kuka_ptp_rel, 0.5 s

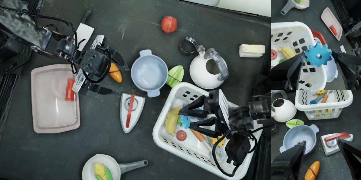R joints -9 -10 46 -8 -3 14, 58 -46 156, 11 82 -56, 98 -19 -8, 60. L joints 21 -29 60 18 0 -70, 120 145 167, 30 -79 -53, -42 -61 67, 51. Camera 171 14 753, -16 -3 -99, -23 97 1

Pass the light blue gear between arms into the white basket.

R: PTP_REL {A1 1.50, A2 0.87, A3 -2.50, A4 -3.83, A5 8.75, A6 9.24}
R: GRIP(60.2)
L: PTP_REL {A1 0.68, A2 -0.35, A3 -1.07, A4 -4.06, A5 8.93, A6 2.90}
L: GRIP(48.2)
